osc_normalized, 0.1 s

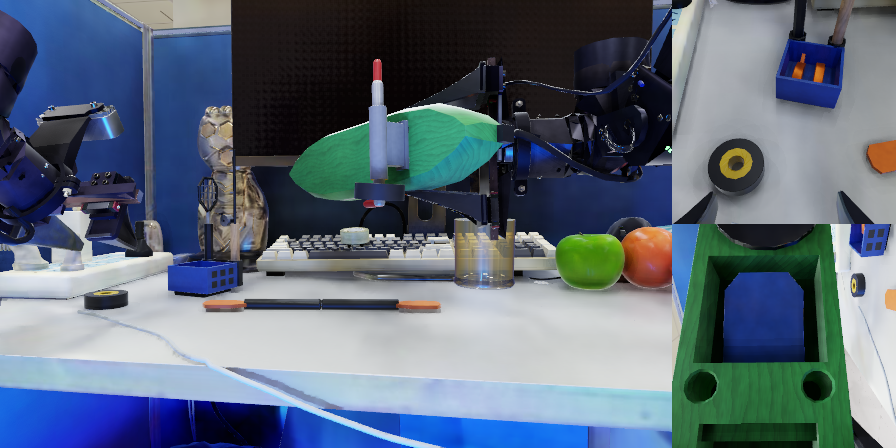R 463 -93 161, 19 98 -2, -9 0 -100, 76. L 464 212 75, 83 -21 -51, -22 -97 5, 58. Camera -33 -16 111, 100 0 -4, 0 -100 0

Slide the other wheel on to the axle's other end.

[0.000, 0.000, 0.000, 0.000, 0.000, 0.000, 0.21, 0.012, 0.024, -0.009, 0.010, 0.017, 0.019, -0.34]
